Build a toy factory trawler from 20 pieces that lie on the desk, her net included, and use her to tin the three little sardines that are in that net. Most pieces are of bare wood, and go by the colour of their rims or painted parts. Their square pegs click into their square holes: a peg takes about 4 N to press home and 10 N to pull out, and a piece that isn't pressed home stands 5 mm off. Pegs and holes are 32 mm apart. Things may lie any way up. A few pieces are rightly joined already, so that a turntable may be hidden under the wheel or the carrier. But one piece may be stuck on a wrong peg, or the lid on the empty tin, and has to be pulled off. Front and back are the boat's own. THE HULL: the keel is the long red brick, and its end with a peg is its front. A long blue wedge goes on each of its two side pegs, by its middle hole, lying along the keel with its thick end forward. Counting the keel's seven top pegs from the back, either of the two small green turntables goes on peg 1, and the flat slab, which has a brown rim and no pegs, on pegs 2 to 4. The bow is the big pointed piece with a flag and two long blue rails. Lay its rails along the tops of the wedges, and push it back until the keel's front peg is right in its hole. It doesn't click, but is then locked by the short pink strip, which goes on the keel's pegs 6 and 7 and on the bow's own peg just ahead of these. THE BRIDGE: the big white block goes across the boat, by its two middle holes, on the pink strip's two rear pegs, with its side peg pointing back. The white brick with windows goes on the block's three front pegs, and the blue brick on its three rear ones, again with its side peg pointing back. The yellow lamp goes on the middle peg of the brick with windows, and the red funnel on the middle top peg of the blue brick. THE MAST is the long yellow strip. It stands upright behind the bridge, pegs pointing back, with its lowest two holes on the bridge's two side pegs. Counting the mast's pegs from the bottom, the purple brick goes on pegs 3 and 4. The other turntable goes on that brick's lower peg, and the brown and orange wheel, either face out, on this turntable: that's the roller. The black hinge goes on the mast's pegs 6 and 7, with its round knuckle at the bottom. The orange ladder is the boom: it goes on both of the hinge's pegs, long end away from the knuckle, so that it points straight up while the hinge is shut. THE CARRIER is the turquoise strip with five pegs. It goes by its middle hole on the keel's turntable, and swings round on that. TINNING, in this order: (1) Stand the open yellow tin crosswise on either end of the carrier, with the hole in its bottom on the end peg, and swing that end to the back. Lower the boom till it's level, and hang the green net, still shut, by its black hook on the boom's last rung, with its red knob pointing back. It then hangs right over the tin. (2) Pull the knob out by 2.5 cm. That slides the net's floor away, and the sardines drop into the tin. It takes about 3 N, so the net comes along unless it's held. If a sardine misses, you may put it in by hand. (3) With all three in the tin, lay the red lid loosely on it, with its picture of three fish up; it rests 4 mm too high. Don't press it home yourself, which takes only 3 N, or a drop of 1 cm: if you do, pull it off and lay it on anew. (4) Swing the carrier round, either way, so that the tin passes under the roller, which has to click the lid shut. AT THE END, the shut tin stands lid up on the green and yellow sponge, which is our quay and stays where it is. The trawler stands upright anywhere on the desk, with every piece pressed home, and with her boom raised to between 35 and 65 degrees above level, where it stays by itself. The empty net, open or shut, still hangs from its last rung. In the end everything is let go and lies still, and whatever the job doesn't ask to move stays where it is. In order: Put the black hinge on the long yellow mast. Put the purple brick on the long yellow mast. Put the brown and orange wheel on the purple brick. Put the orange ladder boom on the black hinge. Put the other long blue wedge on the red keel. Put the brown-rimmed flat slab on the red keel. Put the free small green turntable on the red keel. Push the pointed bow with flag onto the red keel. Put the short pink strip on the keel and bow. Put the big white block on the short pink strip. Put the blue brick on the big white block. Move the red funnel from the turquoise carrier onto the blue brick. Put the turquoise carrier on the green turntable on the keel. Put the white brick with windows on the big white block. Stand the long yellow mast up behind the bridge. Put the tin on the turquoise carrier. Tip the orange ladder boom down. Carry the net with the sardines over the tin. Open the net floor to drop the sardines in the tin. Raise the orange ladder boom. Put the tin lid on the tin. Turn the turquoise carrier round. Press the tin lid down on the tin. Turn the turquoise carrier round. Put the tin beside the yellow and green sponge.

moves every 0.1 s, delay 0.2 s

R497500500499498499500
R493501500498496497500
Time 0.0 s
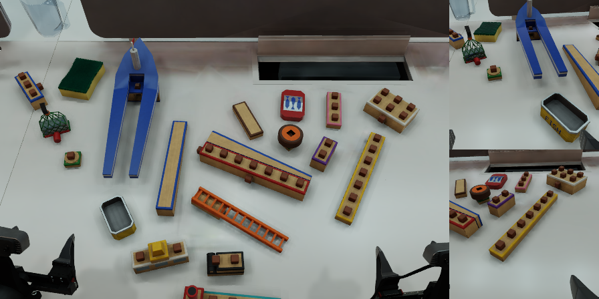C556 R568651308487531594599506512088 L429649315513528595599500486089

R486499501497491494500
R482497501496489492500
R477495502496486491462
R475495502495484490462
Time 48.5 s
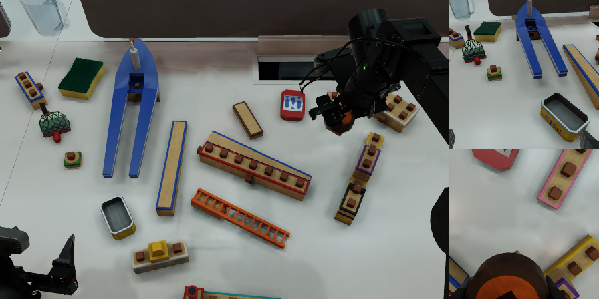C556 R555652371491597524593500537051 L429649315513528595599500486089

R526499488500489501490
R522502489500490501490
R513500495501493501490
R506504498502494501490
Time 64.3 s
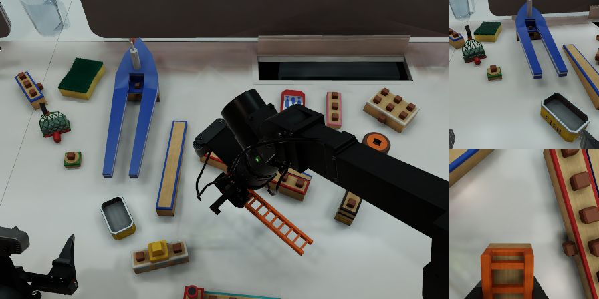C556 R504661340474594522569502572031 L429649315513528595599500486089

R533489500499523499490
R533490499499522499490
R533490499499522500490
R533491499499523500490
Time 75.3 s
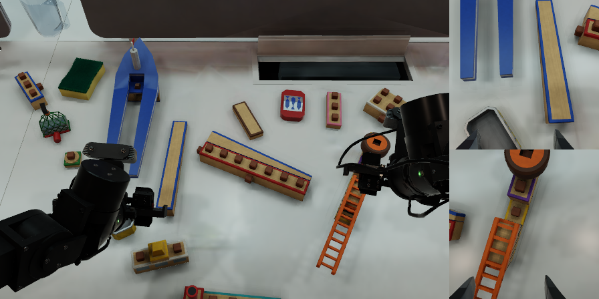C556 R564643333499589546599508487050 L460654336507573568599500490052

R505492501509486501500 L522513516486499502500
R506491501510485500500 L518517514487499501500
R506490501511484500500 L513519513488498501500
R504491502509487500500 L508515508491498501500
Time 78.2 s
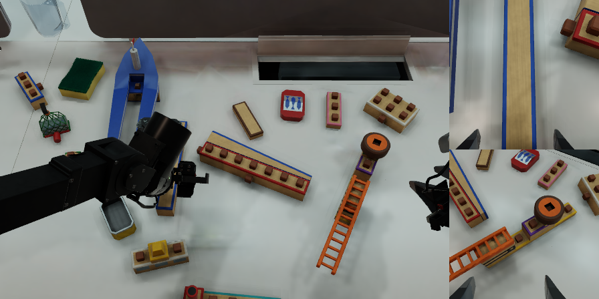C556 R575634329461565566586500551050 L471665348503587550600501492052

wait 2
L501504503
L501509506
L502516511
L502517514
L503515513
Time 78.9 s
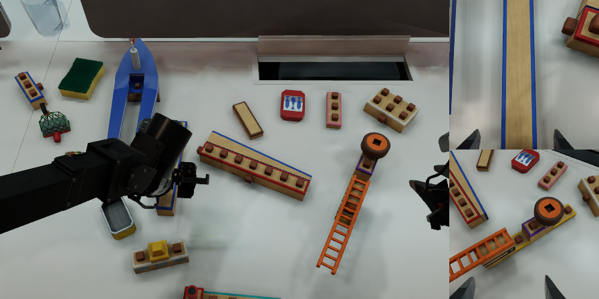C556 R575634330461565566586500551050 L471667348502587549600502492052

L504510512501501498500
L505509510501502497500
L504507509501501498500
L504507508
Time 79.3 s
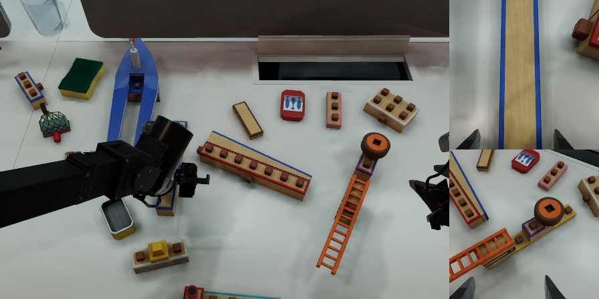C556 R575634330461564566586500551050 L471672352502587549600502492052

L504505506
L503505506
L502505507
L501505504
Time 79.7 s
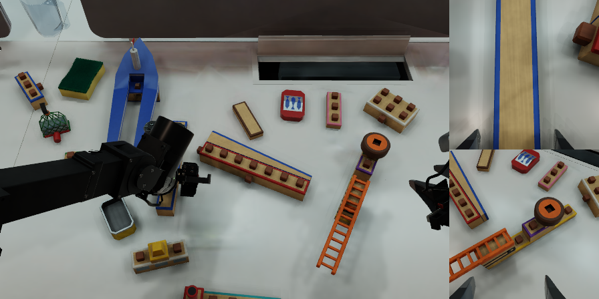C556 R575634330461564566586500551050 L472675354503587550600502491052

L502502502
L502501501500500499460
L502502500500500499460
L502502500500500499462
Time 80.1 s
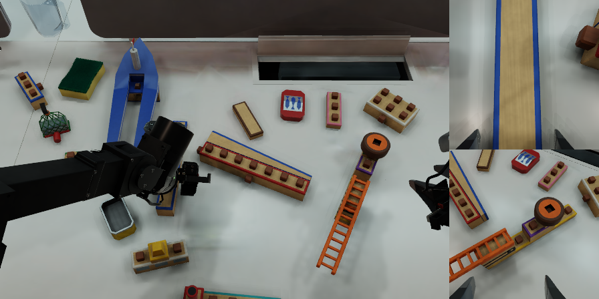C556 R575634330461564566586500551050 L472676354503587550600502492045

L502502500500500499470
L502501500500500499470
L502502500500500499470
L502501500
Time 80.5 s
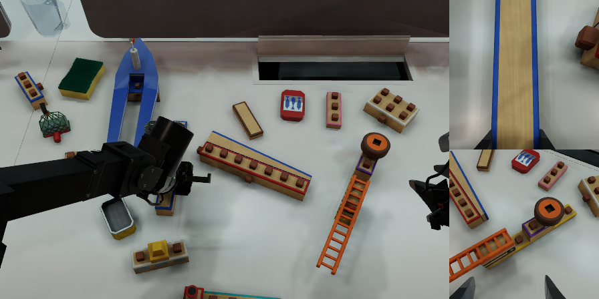C556 R575634330461564566586500551050 L472676355503587550600502492031

L502501500
L502501500
L502501500
L502501500
L502501500
L502501500
hold
L501494501
L501486500
L502476499501503501490
L503467500504506503490
L504470499507511506490
L504476497508515509490
L505482496509517511490
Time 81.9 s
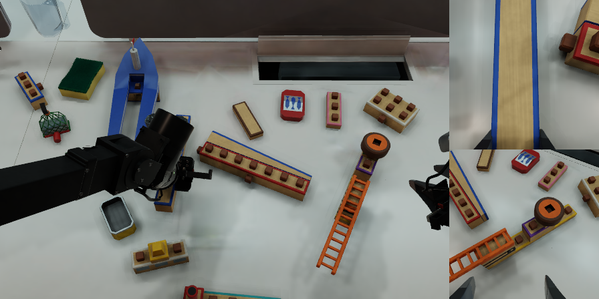C556 R575634330461564566586500551050 L473668354505586551599503486031

L505484497511517511490
L506484498511517511490
L506484499511517510490
L507485499512517510490
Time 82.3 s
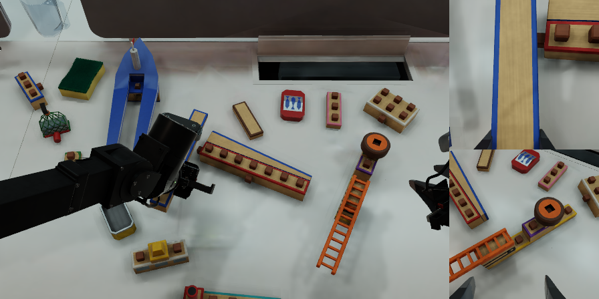C556 R575634330461564566586500551050 L475663351506581558593517466031

L507486499512517510490
L507486499512517510490
L507485499511517510490
L507486499511517510490
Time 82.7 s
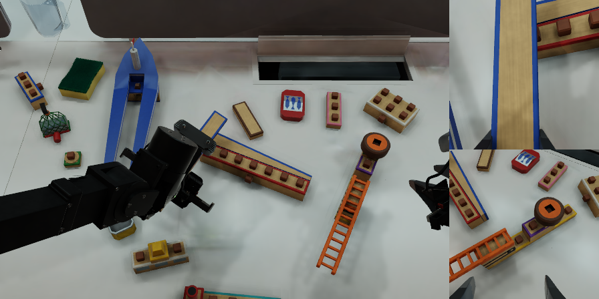C556 R575634330461564566586500551050 L478660348511575565580532450031

L508487498512517509490
R495499500499498500500 L508488498512517509490
R490499501497496500500 L509487498511517509490
R480499502495492500489 L510487498511518509490
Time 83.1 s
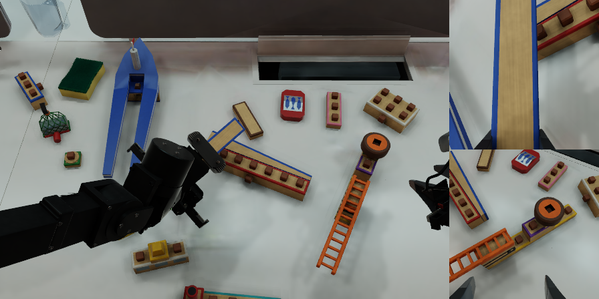C556 R574634330461565566586500551050 L480658346517569570563548438031

R473499502493489500489 L510488498511518509490
R468499502491487500493 L510488497511518508490
R465499502490485500500 L510488497511517508490
R476501501493490500500 L509489499508512505490
